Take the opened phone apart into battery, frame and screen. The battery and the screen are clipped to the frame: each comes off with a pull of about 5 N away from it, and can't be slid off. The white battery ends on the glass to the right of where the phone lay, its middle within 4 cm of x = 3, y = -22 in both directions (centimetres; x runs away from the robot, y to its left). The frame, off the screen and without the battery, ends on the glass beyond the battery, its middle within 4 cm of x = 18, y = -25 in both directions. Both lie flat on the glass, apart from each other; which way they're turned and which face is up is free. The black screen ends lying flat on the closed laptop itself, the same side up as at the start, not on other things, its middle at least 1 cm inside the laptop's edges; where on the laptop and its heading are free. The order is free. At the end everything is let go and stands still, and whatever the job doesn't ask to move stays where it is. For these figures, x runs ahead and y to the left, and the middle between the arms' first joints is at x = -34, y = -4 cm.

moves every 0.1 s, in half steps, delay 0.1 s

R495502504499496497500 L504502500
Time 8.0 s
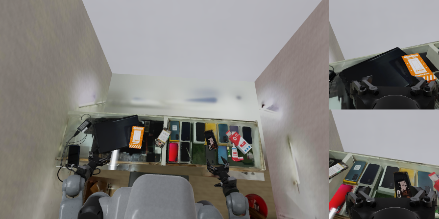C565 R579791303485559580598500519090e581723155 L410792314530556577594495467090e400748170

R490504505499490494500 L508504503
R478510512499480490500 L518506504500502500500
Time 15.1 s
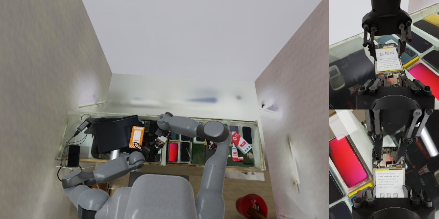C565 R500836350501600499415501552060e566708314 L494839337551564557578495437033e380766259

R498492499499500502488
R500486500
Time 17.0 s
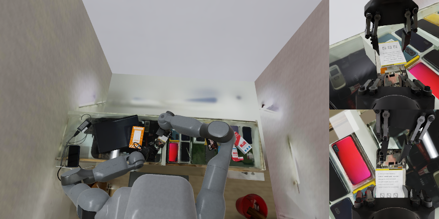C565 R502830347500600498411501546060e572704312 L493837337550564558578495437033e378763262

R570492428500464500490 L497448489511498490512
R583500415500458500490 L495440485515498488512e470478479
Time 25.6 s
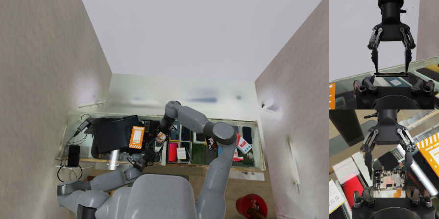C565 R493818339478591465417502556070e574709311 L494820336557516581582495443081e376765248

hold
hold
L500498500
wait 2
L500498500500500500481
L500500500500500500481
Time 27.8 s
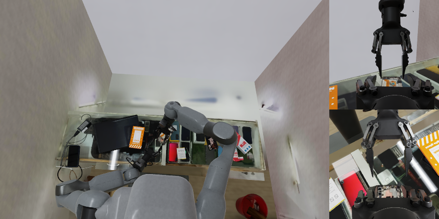C565 R494820341481594471418501557057e574708311 L492817335556516581582495444079e374763248

R516532517525498483517 L496486491500500500510
R515538521532498480512 L500496496
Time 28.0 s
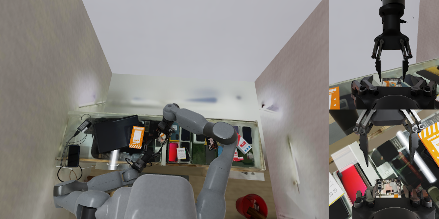C565 R496823344487597480418501557066e573707311 L492815334557515581582495443088e373762247

R512534515528496482514
R509530508522496483508
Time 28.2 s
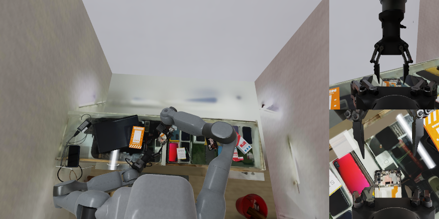C565 R497827346494599490418501557075e572706312 L492815334556515581582495444088e372762247

R506520506516498489507
R500514500509498494500
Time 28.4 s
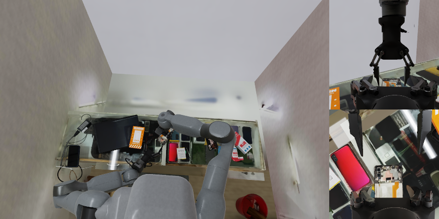C565 R498829347499600497417501556080e570706312 L492815334556516581582495444088e372762247

R502506501
hold
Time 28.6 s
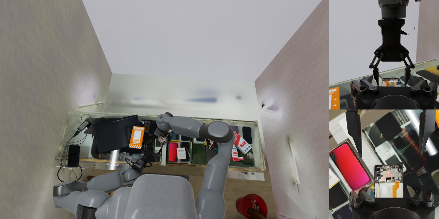C565 R498830347500600498417501556081e569706313 L492815334556516581582495444088e373762247

hold
hold
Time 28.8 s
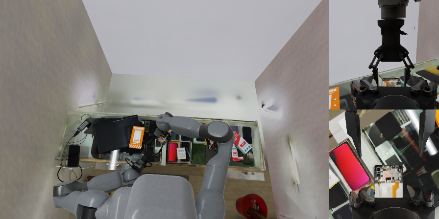C565 R498830347500600499417501556081e569706313 L492815334556516581582495444088e373762247

R498510496
R497518493
R496532488
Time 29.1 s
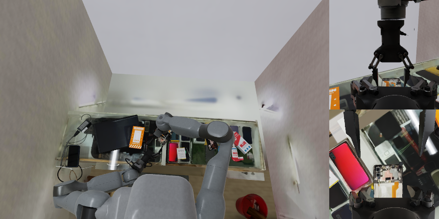C565 R498831347500600499417501556081e569707313 L492815334556516581582495444088e373762247

R496540491
R498534492
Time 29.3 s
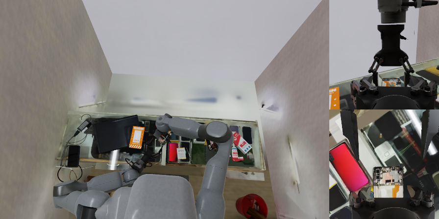C565 R497835346500600499417501556081e568708313 L492815334556516581582495444088e373762247

R500522496
R501510498e504516498
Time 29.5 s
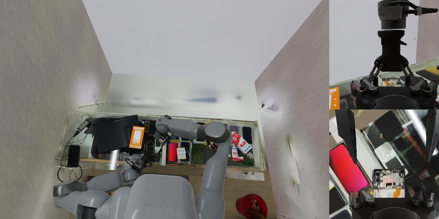C565 R497837346500600499417501556081e567710313 L492815334556516581582495444088e373762247

R501506498e507514497
R501502498499502502473
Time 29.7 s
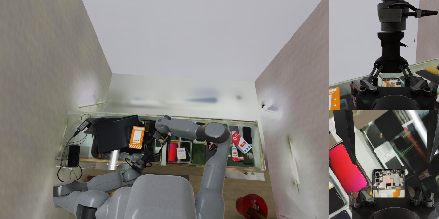C565 R497838346500600499417501556081e567711313 L492815334556516581582495444088e373762247

R503502499500502500473
R503500499500500500481
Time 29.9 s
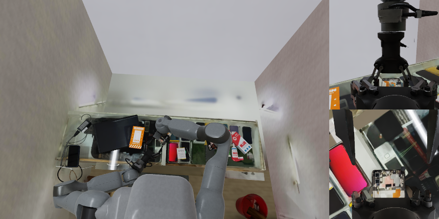C565 R497838346500600499417500556070e568712313 L492815334556516581582495444088e373762247

R501502498498500499485
R501502498498500499485
